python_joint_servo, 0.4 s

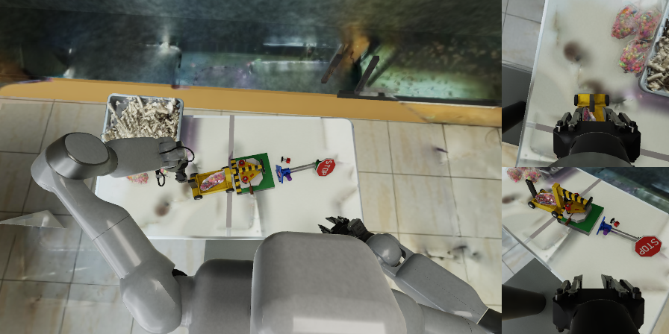R joints 19 -15 -97 139 56 -30 3, 250 -230 241, 36 34 -87, 68 -73 0, 39. L joints -54 -52 136 -98 113 -23 -21, 413 315 191, 0 1 -100, 96 28 0, 39. Camera 70 47 1388, 32 0 -95, 5 -100 1
right.servo_j([0.331, -0.261, -1.701, 2.433, 0.973, -0.518, 0.054])
right.gripper.move(0.039)
left.servo_j([-0.948, -0.907, 2.371, -1.715, 1.976, -0.404, -0.374])
left.gripper.move(0.039)

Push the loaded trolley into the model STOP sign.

right.servo_j([0.270, -0.249, -1.648, 2.433, 0.987, -0.502, 0.066])
right.gripper.move(0.040)
left.servo_j([-0.967, -0.904, 2.379, -1.724, 1.979, -0.407, -0.383])
left.gripper.move(0.040)
